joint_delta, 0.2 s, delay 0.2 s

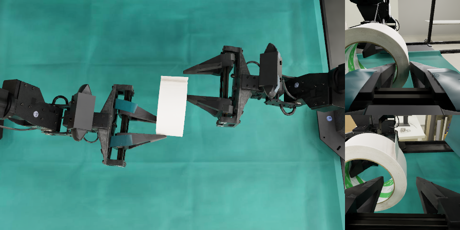R joints -8 6 60 -2 -67 1, 43 -49 177, 9 100 0, 100 -9 -1, 44. L joints -7 12 51 -1 -62 0, -44 4 169, -9 -100 -1, -100 9 0, 20. Camera -151 1 780, 21 -3 -98, -1 -100 3

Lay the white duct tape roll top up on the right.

R501516478501513501501 L500500500500500500480
